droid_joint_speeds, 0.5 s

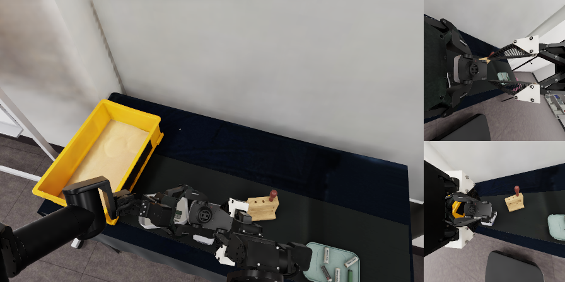R joints -17 -15 60 -113 -122 -56 -65, 436 77 221, 39 37 -85, -90 -3 -43, 68. L joints -27 43 -63 -61 5 -32 -28, 450 126 193, 31 -78 -55, -90 -5 -44, 76. Camera 179 20 1058, 51 17 -84, 31 -95 0

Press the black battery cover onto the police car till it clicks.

[-0.01, -0.02, 0.02, -0.03, 0.00, -0.03, 0.00, 0.00, 0.00, 0.00, 0.00, 0.00, 0.00, 0.00, 0.00, 0.57]
